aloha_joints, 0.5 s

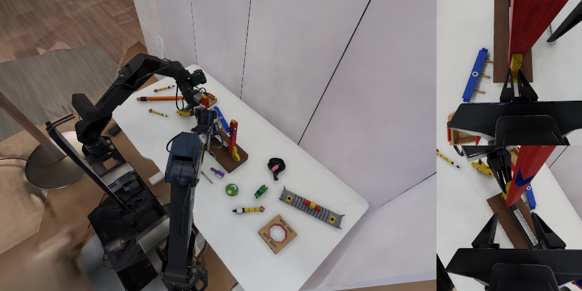R joints 41 128 -76 -11 7 -19, 399 35 129, 50 57 -65, 83 -52 19, 69. L joints -13 143 -109 43 -45 71, 432 114 95, -1 -70 -71, -100 0 1, 12. Camera 30 -471 900, 37 43 -82, 76 -65 0
[-0.231, 2.490, -1.911, 0.758, -0.780, 1.243, 0.12, 0.707, 2.241, -1.326, -0.199, 0.123, -0.335, 0.72]

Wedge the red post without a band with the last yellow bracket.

[-0.227, 2.494, -1.870, 0.711, -0.789, 1.250, 0.00, 0.707, 2.241, -1.326, -0.199, 0.123, -0.335, 0.72]
